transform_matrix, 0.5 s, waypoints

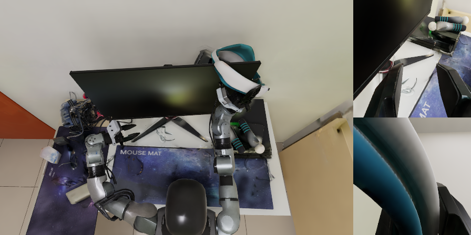R 399 -189 552, 16 -40 90, -98 -16 10, 21. L 333 228 278, 48 -84 -26, -86 -50 5, 36. Camera 30 36 1047, 44 3 -90, 6 -100 0
right matrix: -0.102 -0.982 0.157 0.399 0.901 -0.158 -0.405 -0.189 0.422 0.100 0.901 0.552; gripper: 0.021
left matrix: 0.169 -0.862 0.477 0.333 -0.202 -0.504 -0.839 0.228 0.965 0.046 -0.260 0.278; gripper: 0.036

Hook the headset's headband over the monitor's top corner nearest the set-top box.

right matrix: -0.150 -0.976 0.157 0.398 0.908 -0.199 -0.369 -0.175 0.392 0.087 0.916 0.556; gripper: 0.000
left matrix: 0.168 -0.863 0.476 0.333 -0.199 -0.503 -0.841 0.227 0.966 0.046 -0.256 0.279; gripper: 0.037
